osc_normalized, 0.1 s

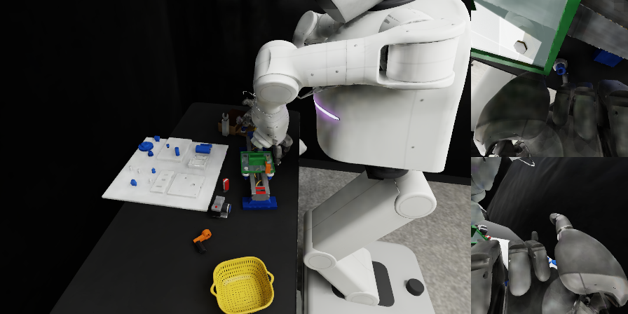R 406 -143 199, 25 77 58, -21 -55 81, 47, tips -51 -67 200, -48 -124 200, -24 -78 97, -5 -82 91, 16 -87 80. L 250 -87 21, 16 -5 -99, -25 -97 1, 33, tips -47 73 197, -45 115 197, -25 77 99, -5 79 94, 14 83 85. Camera 247 833 733, 15 -78 -61, -98 -19 0

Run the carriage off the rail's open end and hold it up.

[0.000, 0.000, 0.000, 0.000, 0.000, 0.000, -0.06, 0.000, 0.000, 0.000, 0.000, 0.000, 0.000, 0.000, 0.000, 0.000, 0.000, 0.000, 0.000, 0.000, 0.000, 0.000, 0.011, 0.003, 0.086, 0.001, -0.004, 0.006, 0.24, 0.000, 0.000, 0.000, 0.000, 0.000, 0.000, 0.000, 0.000, 0.000, 0.000, 0.000, 0.000, 0.000, 0.000, 0.000]
